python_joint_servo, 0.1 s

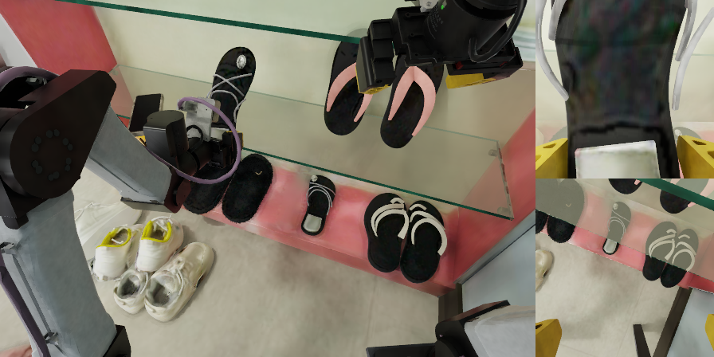R joints 15 78 98 -84 8 14, 273 -180 680, 44 -3 -90, -1 -100 3, 94. L joints -11 113 40 57 13 1, 460 102 458, 87 -40 -27, -41 -91 5, 67. Camera -46 13 887, 65 -1 -76, -5 -100 -3
right.servo_j([0.268, 1.361, 1.706, -1.475, 0.146, 0.242])
right.gripper.move(0.094)
left.servo_j([-0.190, 1.968, 0.691, 0.995, 0.232, 0.012])
left.gripper.move(0.067)

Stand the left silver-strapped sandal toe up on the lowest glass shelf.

left.servo_j([-0.187, 2.135, 0.965, 1.036, 0.243, -0.025])
left.gripper.move(0.026)
